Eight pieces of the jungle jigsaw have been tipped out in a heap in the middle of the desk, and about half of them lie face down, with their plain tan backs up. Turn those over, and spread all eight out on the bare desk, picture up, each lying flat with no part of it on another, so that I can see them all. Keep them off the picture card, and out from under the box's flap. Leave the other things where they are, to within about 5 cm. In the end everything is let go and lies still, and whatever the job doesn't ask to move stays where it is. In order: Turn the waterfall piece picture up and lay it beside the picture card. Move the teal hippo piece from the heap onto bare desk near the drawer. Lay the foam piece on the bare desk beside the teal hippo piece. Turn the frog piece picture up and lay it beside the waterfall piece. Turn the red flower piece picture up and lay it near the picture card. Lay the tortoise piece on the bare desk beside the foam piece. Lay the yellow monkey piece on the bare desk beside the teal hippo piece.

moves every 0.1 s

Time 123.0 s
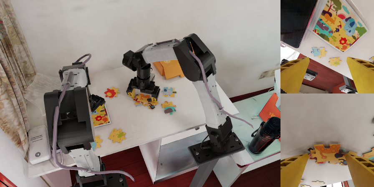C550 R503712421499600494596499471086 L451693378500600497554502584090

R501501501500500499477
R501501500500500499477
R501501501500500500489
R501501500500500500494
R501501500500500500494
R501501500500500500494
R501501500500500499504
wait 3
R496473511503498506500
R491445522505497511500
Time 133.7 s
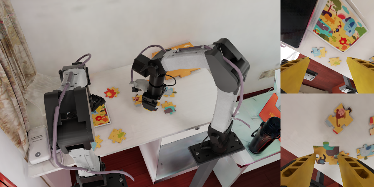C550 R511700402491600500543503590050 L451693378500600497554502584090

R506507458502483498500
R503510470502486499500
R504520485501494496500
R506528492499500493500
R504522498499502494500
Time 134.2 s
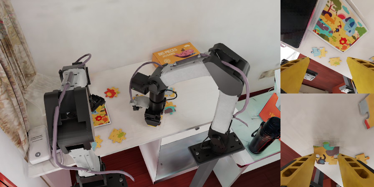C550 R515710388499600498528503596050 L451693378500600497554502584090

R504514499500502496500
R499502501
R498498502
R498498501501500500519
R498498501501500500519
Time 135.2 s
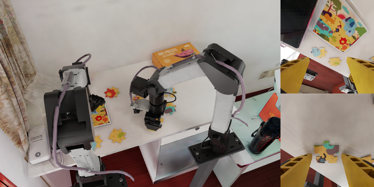C550 R515712388502600498530502596068 L451693378500600497554502584090

R472443525504505516500
R467440538504510516526
R471449546503514512526
R479461556501520508512
R481467567500525507500
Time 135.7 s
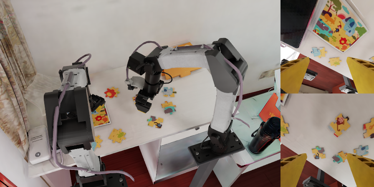C550 R507694405491600503545501589093 L451693378500600497554502584090

R481477566499527506500
R483486560498525505500
R495517523495516496500
R506543494492509489500
R510541482493503489500
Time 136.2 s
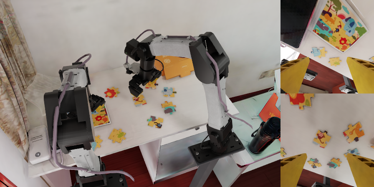C550 R504698419496600501565502576093 L451693378500600497554502584090

R509531482495500492500
R505514493498500497500
R502505499
R501503500
R502503500
R501503500
R502503500
R502503500
R502503500
R502503500
R502503500
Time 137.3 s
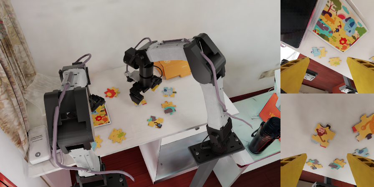C550 R505703416500600498565501576093 L451693378500600497554502584090

R501503500
R501502500
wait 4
R502461509506503506500 L502459507513504504500
R503421518512505512500 L503417513527507508500
R510397513516507517500 L511394506535516512500
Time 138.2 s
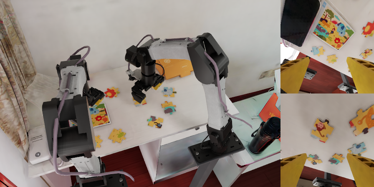C550 R508696416499600500567501574093 L452679380497599513557491582090

R514386511520508521500 L518395493534523515500
R536407491518512517500 L523419479524529517500
R554431476515516513500 L522434477519531519500
R567447467513521511500 L519484491503531519500
R570452465513524512500 L517529504488530520500
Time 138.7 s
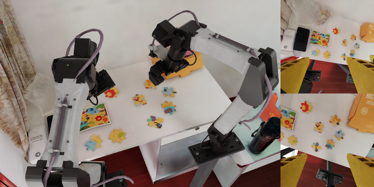C550 R525663409481595523579501562093 L462650375491588546584482550090

R564459469513525512500 L512542508484523517500
R559466471512525511500 L508539504485518514500
R530493490504521503500 L502519499493511510500
R503515507497517497500 L500508497498507506500
R493522513494513495500 L498508496498504504500
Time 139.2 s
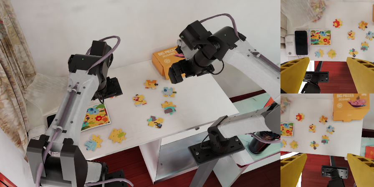C550 R540657403482591536592502539093 L465659378487592536593498537090

R494518510496509496500 L499508496497503503500
R499504504500506500500 L499508495497503503500
R501495501503504502500 L499508496497503503500
R501495500502502501500 L499508496497503503500
R501495500 L499508496497502503500
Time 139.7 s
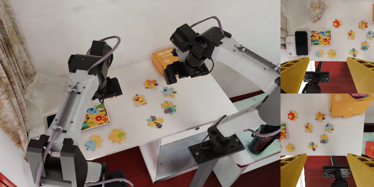C550 R539661405488593534594500533093 L464659378487592536593499536090

R500495500 L499508496498502503500
R500495500 L500508496498502502500
R500495500 L500508495497502502500
R500495500 L500508495497502502500
R500495500 L500508496497502502500
R500495500 L500508495497502502500
R500495499 L500508496497502502500
R500495500 L500508496497502502500
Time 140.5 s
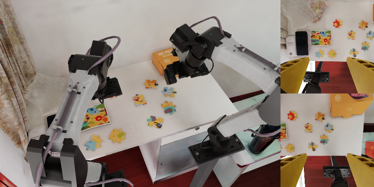C550 R538661405488593534594500533093 L464659378487592536593499536090

R500495500 L500508496497502502500
R501496500 L500508495497502502500
R501495500 L500508495498502502500
R501495500 L500508496498502502500
R500495500 L500507496498502502500
R500495500 L500505497498502502500
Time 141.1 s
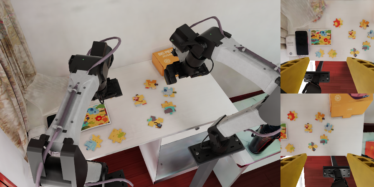C550 R538661405488593534594500533093 L464660378487593535594500535090

R501495500 L500505497498502502500
R501496500 L500505497
R501495500 L500505497
R500496500 L500505497
R500495500 L500505497
R501496500 L499504497
R501495500 L499502498
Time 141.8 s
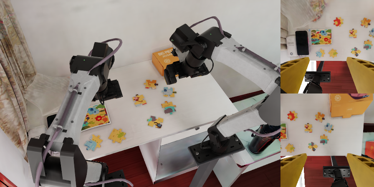C550 R538661405488593534594500533093 L464661377486593535594502534090

R501495500 L499502499
R500495500
R500495500
R501495500
R501495500
R500495500
R500495500
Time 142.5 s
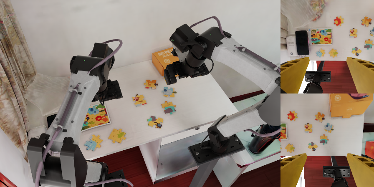C550 R538661405488593534594500533093 L464661377486593534594502533090

R501495500
R501495500
R500496500
R500495500
R501495500
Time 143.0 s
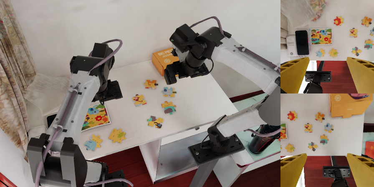C550 R538661405488593534594500533093 L464661377486593534594502533090

R501495500
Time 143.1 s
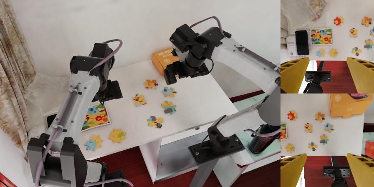C550 R538661405488593534594500533093 L464661377486593534594502533090

done
